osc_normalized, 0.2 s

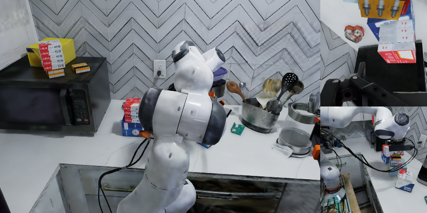R 566 -68 281, 43 57 -70, -85 52 -11, 88. Camera -502 21 835, 86 -5 -51, -5 -100 1

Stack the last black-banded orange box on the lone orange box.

[-0.024, -0.221, -0.114, 0.032, 0.030, -0.007, -1.00]
